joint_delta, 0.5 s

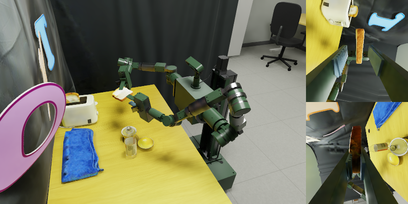R joints -3 53 37 -111 82 42 114, 563 -50 276, 43 89 -12, -17 -4 -98, 10. L joints 121 -70 -111 -116 -102 -47 -128, 540 69 272, 40 -91 -5, 20 3 98, 42. Torso joints 392. Base. Head 0 32. Camera 756 1025 922, -28 -78 -56, -94 34 0

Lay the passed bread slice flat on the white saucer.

R500500500500500500500499 L521450471549482520472494
